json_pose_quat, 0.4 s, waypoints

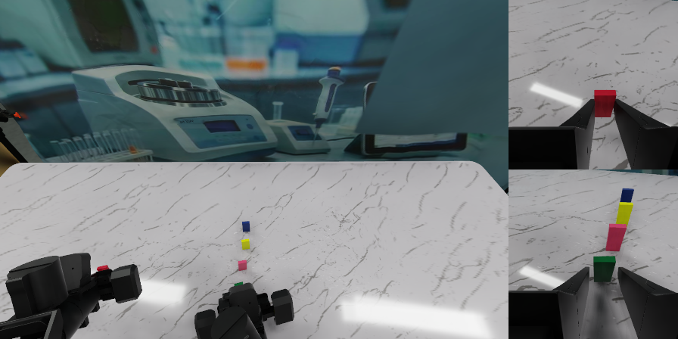R 370 27 30, 82 21 -53, 25 -97 0, 29. L 386 318 80, 72 18 -67, 24 -97 0, 17. Camera 182 -11 619, 69 1 -72, 1 -100 -1
{"right": {"position": [0.370, 0.027, 0.030], "rotation": [0.062, -0.867, -0.109, -0.483], "gripper": 0.029}, "left": {"position": [0.386, 0.318, 0.080], "rotation": [0.048, -0.906, -0.111, -0.405], "gripper": 0.017}}

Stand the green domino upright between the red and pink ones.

{"right": {"position": [0.370, 0.026, 0.042], "gripper": 0.038}, "left": {"rotation": [0.048, -0.906, -0.110, -0.405], "gripper": 0.013}}
